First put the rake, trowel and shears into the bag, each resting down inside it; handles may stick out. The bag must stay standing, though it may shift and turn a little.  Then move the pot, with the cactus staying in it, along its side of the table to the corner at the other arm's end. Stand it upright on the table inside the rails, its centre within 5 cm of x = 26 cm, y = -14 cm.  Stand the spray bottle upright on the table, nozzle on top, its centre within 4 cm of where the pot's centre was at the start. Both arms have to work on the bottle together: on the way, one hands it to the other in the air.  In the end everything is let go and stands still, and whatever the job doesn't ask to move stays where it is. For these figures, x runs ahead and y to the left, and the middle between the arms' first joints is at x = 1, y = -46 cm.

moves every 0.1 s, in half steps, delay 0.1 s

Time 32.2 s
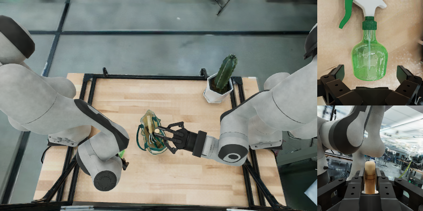C565 R498676303405487528530474592016e604575311 L446733291485590540414468540085e402584317

R490480482494490510490 L504504493
R489480484494490510490 L504504493
R489480484494490510490 L504504493
R489480484494492510490 L504504493
R489482484494492510490 L504504493
R489482484494492510490 L505504496
R489482484494492510490 L504502498
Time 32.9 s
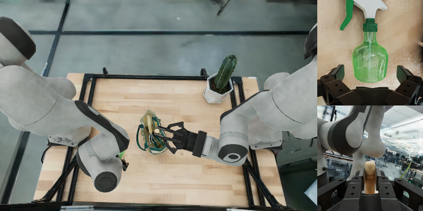C565 R498676303405487528530474592016e604575311 L446734290485590540414468540085e403584317

R489482484494492510490
R489482484494492510490
R491484485495492509490
R494490491496494507490
R498496496 L499496502
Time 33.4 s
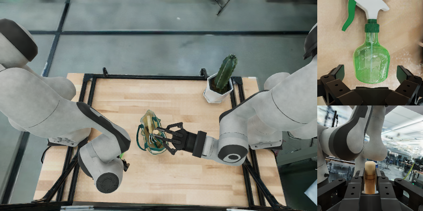C565 R497674301404484525528477593016e603575311 L447734289484590540414467539085e404584316

L499496502
L499496502
L499496502
L499496502
L499496502
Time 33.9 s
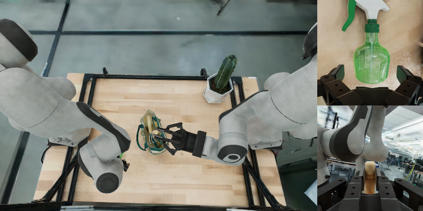C565 R497674301404484525528478593016e603575311 L447734289484590540414467539085e404584316

L499496502
L499496502
R499506502 L499496502
R496512502 L499496502
R493536503 L499498502
R491556504 L499498502
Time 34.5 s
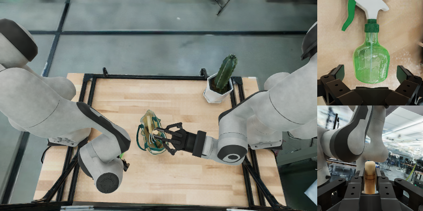C565 R497674301404483524527478594016e599577310 L447734289484590541414467539085e404584316

R489586503
R487608502
R487626502
R487636502
R487630502
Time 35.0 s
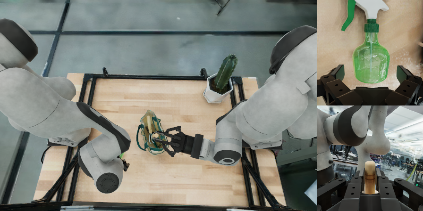C565 R497690302404483523527479594016e582585305 L447734289484590541414467539085e404584316

R488620500
R488598497
R489578495
R489554495
R490534496
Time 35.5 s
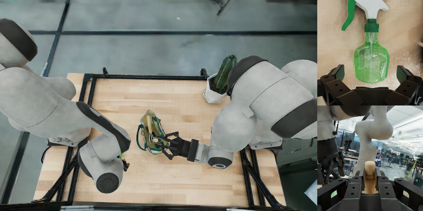C565 R497709302404485524527479594016e565599301 L447734289484590541414467539085e403584316

R492516497
R492506497
R495502497
R495500497
R498502496503500499518
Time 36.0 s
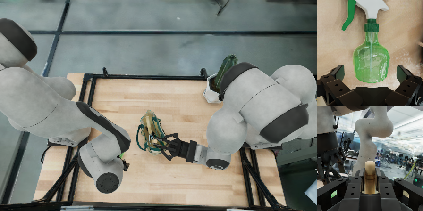C565 R496711302405484525528479594016e561603299 L447734289484590541414467539085e403584316

R498504496503500499518
R497494498503500499518
R497484498503500499510
R497460501
R499438502502502501500
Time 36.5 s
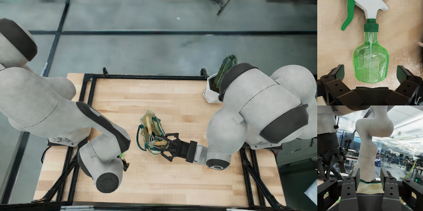C565 R496711302404484525528479594034e563601300 L447734290484590541414467539085e403584316

R510416511498512499540
R524406522495520497540
R546412540489536495540
R562424552484546495539
R577446566478554494530
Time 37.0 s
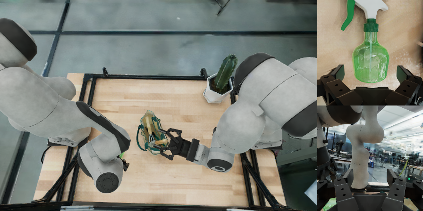C565 R499698306409483538541485590064e571593301 L447734290484590541414467539085e403584316

R586466574473560495521
R589480581470564496512
R589488583469566497500
R588494582466568498500
R584496580466570498500
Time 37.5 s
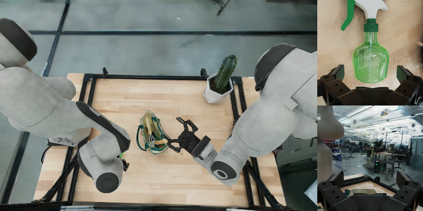C565 R514695320431492572572497569085e581586302 L447734290484590541414467539085e403584316

R584498578463570499500
R586500574462570500500
R587500572462570500500
R589502569461570502500
R587502568461568502500
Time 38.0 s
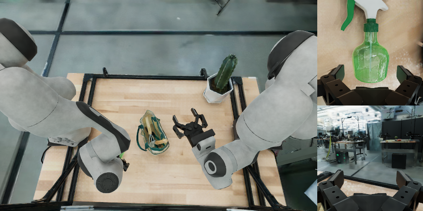C565 R530695335468507595595507531085e587582307 L447734290484590541414467539085e403584316

R586504567461568502500
R587504565461568502500
R588506564461568499500
R587508561461568499500
R585510560460566501500
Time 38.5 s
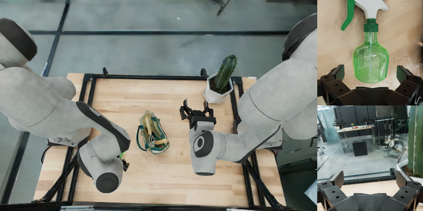C565 R546696350511524597598511486085e594578313 L447734290484590541414467539085e403584316

R585512557458566503500
R586514555458566503500
R589518557458560503500
R593522559460556504500
R587524554466544505500
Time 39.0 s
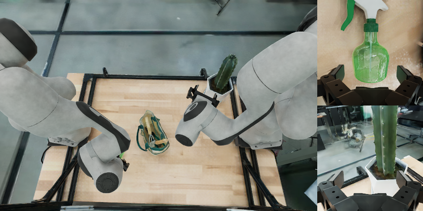C565 R562698365549539578584506445085e600576319 L447734290484590541414467539085e403584316

R579526547470534507500
R560526528474522508500
R543522515480512506500
R522516499484502507500
R506510490486498508500
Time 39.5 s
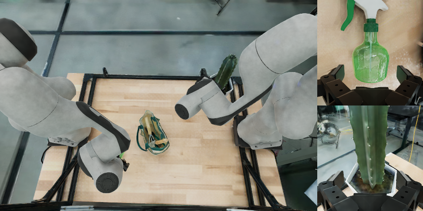C565 R574701375562544565572501431085e603575324 L447734290484590541414467539085e403584316

R497506489489496507500
R493504489489496507500
R493504489489496507500
R493504489489496507500
R493504489489496507500
R493504489489496507500
R493506489489496507500
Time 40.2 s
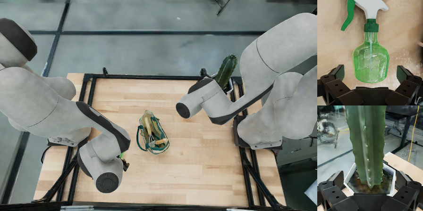C565 R574702374561546565573501431085e604574324 L447734290484590540414467539085e403584316

R496502491490496505500
R501500491493498503500
R501502491494498501500
R501502491
R500504493
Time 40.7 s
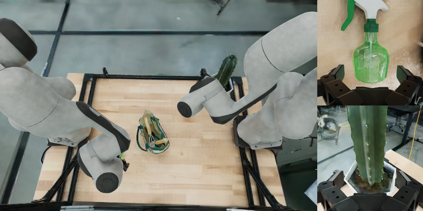C565 R574702374559548565574500432085e607574323 L447734290484590540414467539085e403584316

R498504492
R498504492
R498502492
R498502492
R498502492
R498502492
R504504500
R509506508
R525510527
R536514544
R549520558
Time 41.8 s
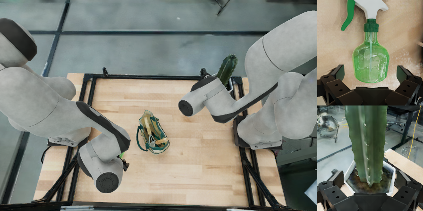C565 R577703376559549564574499432085e608574324 L447734290484590540414467539085e403584316

R554522564
R550520559
R544518551
R531514538
R519510526
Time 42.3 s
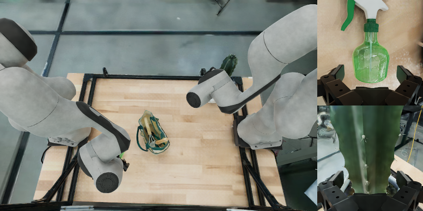C565 R586707386560550563573498432085e609574326 L447734290484590540414467539085e403584316

R508506517
R503502511
R499500509
R499500509
R501502510502500504460
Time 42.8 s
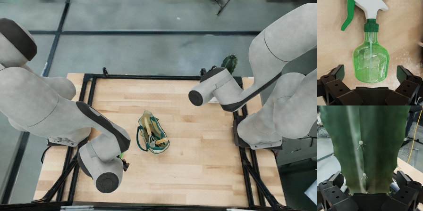C565 R587707387560550563574498432085e609574327 L447734290484590540414467539085e403584316

R503502511502500504460
R505502510502500504460
R505502508502500504460
R501498506503500502460
R501492503503502502460
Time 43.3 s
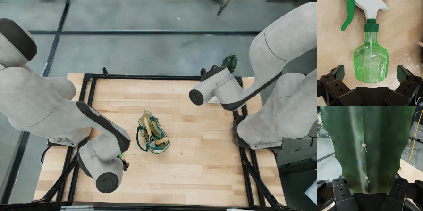C565 R587707388559550563574498433057e610574327 L447734290484590540414467539085e403584316

R496482502503500502460
R494472501503500502460
R474462500503494502490
R455452500503490502490
R425452500503480499490
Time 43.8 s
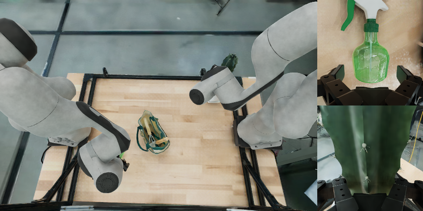C565 R585706388557551564575499434057e611573326 L447734290484590540414467539085e403584316

R398452501504474498490
R366460504504466498490
R345468508505460496490
R330478513505454496490
R322488515506454494490
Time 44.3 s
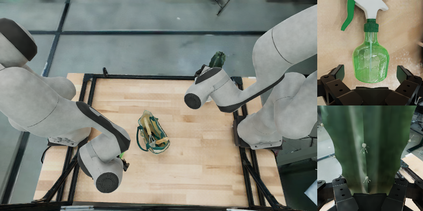C565 R564700387540553575588501452057e610574325 L447734290484590540414467539085e403584316

R321494516506454494490
R319498515506454494490
R316500516506454494490
R315498515506454494490
R313498514505454496490
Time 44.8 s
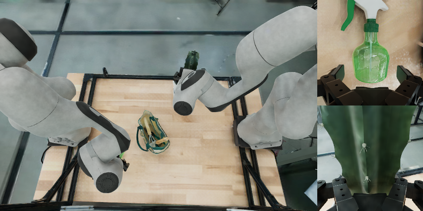C565 R533700388516552584598501481057e600576326 L447734290484590540414467539085e403584316

R311498513507452497490
R312498511507452497490
R312498511507454497490
R311498513507454497490
R308498513506454499490
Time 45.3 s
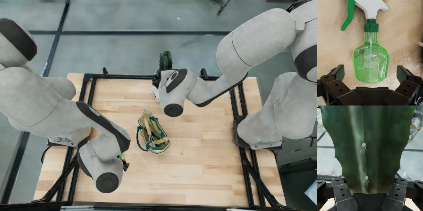C565 R502700389489552585599501512057e588580328 L447734290484590540414467539085e403584316

R307498515506454499490
R308498518506454499490
R308498518506454499490
R305500518504454500490
R304500517504452500490
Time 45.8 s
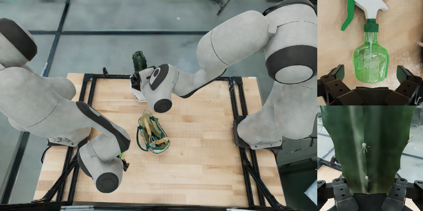C565 R472700389464552578591500541057e576587332 L447734290484590540414467539085e403584316

R304500517504452500490
R309502516503454502490
R314504516503456502490
R333510515503462502490
R352514512505468503490
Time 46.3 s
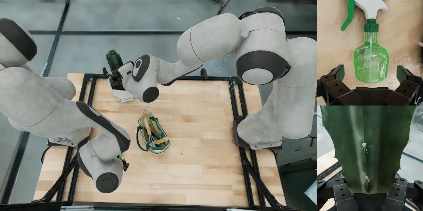C565 R443700390444552565576500565057e565597337 L447734290484590540414467539085e403584316

R383516510505476503490
R407516506502482504490e455566531
R433512506502488504490e470548526
R450506505501492506490
R460498504501494506490
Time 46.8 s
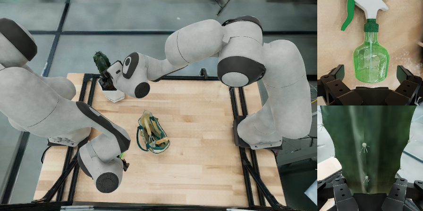C565 R432705391439552560569499572057e558606341 L447734290484590540414467539085e403584316

R466492502501496506490
R467488501501496506490
R469486500501498506490
R469488500
R471488501
R471490501
R471490501
R471490501
R471490501
R471490501
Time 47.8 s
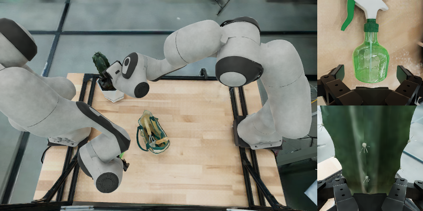C565 R431705391438551559568499573057e558607342 L447734290484590540414467539085e403584316

R474492500
R482494503
R491498504
R496500502
hold
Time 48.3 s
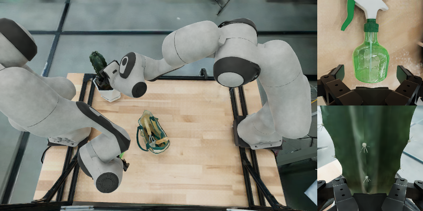C565 R428704391437550559568500573057e557609342 L447734290484590540414467539085e403584316

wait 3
R503506499 L500506504
R504512500 L497514508500498500500
R503520502 L493532515
R503524502 L489548521502496501500
R502520501 L488562528
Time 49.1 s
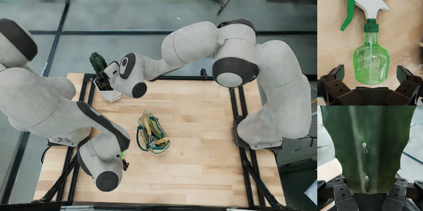C565 R428706391437551559567498574057e556610342 L446736291484590539414467539085e405585315

R499510502 L487570532
R500502500498502503528 L489566529
R502500497498502503528 L491558525503494499500
R504500498498502503528 L494544517504494498500
R507504497498504503522 L497532512504496498500
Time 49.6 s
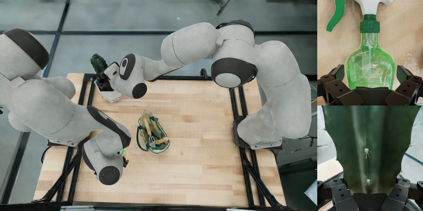C565 R427706391436550558566498575072e556610343 L443747296482590539415466539085e412587310

R518506490496504502513 L500518507502496497500
R526508485496504502500 L502510504502496497500
R543500472496504502500 L503506502502494497500
R560496460494506501500 L503504502502494497500
R585486447492514502500 L502506504502494497460
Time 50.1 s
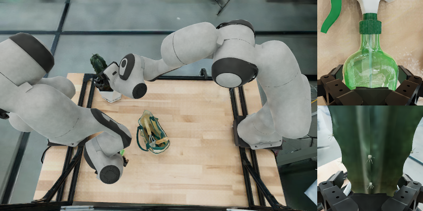C565 R427705389435549558566499575085e557608342 L443749296482590539415466540085e414588308

R602478438488520500500 L501508506502494497460
R616470442480534502500 L501508506504494498460
R625464450471548501500 L500510507504494498460
R630460468464562501500 L499498509504496498460
R634460481458570500500 L499484513504496498460
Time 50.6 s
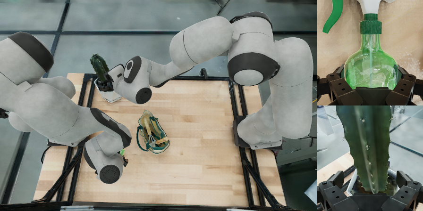C565 R438697381443555562578511562085e565598337 L443748296483590539415467540073e413588309

R636462490454574498460 L500454526506500501490
R635466494453576497460 L502422539509504505490
R634468496451576496463 L510384556512516515490
R634472496451576496473 L518356565511526523490
R632472495450576497482 L531348576514540534490
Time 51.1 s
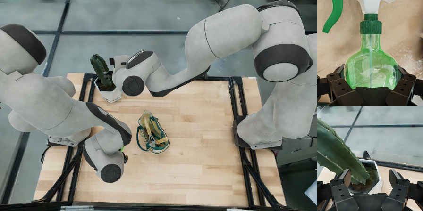C565 R454685381471572563596526515053e576588334 L444738303480586546420458543073e407585315

R630474491448576496491 L544348581518548544490
R627474489448576496500 L559362588522556549490
R626474486448574496500 L571376591524560552490
R620474485447574498500 L581390593526562556490
R615474484447576498500 L589400592528562557490
